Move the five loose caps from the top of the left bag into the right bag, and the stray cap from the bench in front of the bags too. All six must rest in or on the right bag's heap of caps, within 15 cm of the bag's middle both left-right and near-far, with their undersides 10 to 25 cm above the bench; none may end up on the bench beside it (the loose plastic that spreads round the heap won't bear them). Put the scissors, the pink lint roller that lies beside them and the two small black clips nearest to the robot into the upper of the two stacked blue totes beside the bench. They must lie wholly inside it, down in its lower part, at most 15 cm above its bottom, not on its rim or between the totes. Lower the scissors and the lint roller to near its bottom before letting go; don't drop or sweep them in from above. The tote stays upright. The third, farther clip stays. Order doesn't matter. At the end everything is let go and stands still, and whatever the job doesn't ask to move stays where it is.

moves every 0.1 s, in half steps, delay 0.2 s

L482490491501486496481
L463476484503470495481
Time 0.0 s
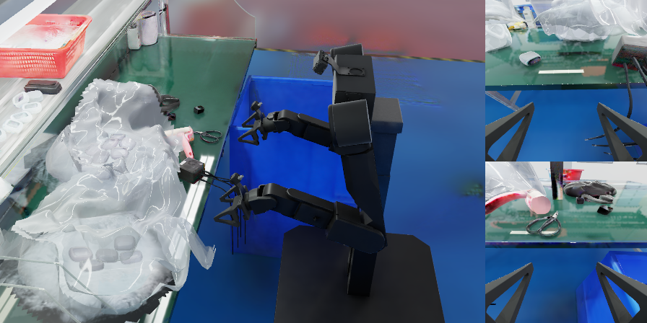C535 R495776705409539513514499599099e613782699 L477776590409539512515504599099e592782563

L446456493509466498489
L446460493509466496500
L450470487505466495500
L449474489508466494500e412506548
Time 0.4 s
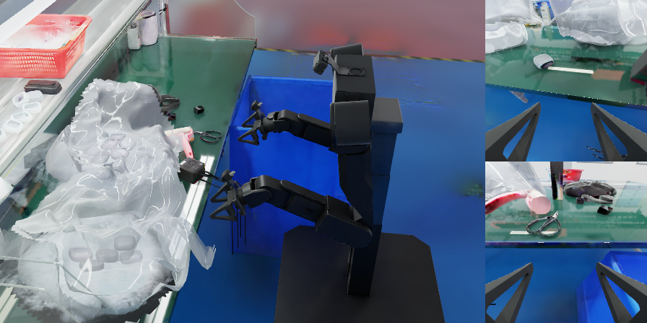C535 R495776705409539513514499599099e613782699 L470771586410543491492503600079e581786573

L449474489508466492500e404500536
L448470495504470493500
L448472495503468495500
L454480501508472494500e414486530
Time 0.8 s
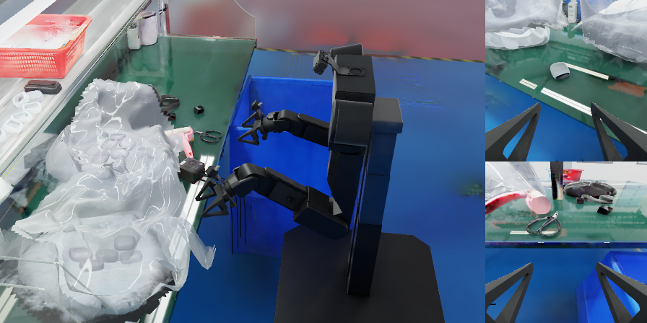C535 R495776705409539513514499599099e613782699 L463767581417548472469501595079e567787582

L467492502508482494500e434486500
L469486492497486497500
L476486490497484495500
L474488497501486496500
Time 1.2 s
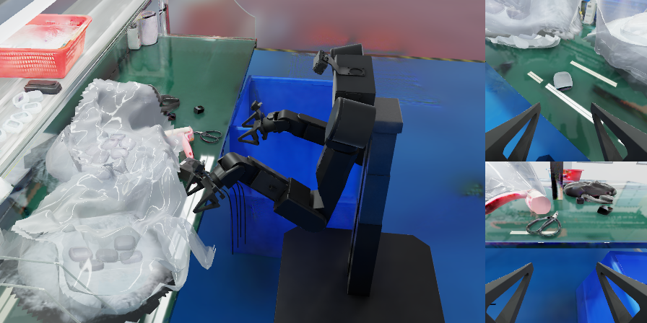C535 R495776705409539513514499599099e613782699 L456763580425553460452498588079e552784588

L477488500504488499500e459488500
L484496498505490497500e467490494
L485492500499496498500
L485488494498492500500
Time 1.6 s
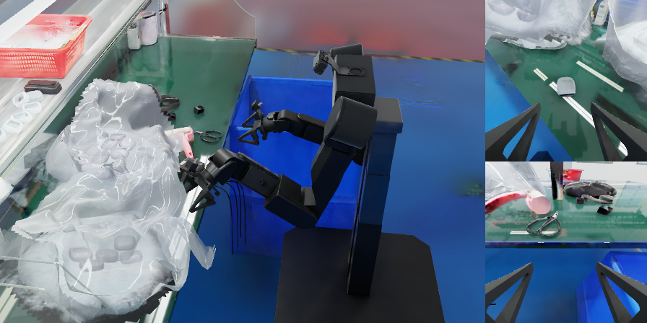C535 R495776705409539513514499599099e613782699 L452761578431555454443498582079e545782589

L485488494499490498500
L484490498500492498500
L490494498
hold
